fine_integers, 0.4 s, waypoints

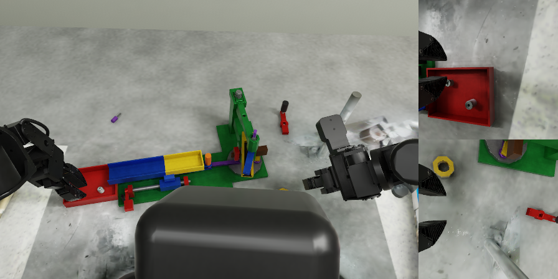R 406 -242 76, 42 5 -91, 29 -95 8, 35. L 354 358 86, 6 -25 -97, 98 21 0, 23. Camera -20 18 833, 59 2 -81, 4 -100 0
40579,-24196,7580,30118,4703,6768,3466,35418,35766,8551,18392,22744,-2381,2312

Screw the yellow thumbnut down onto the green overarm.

36212,-18172,5692,30771,6412,8163,3564,35407,35775,8536,18388,22767,-2430,2364
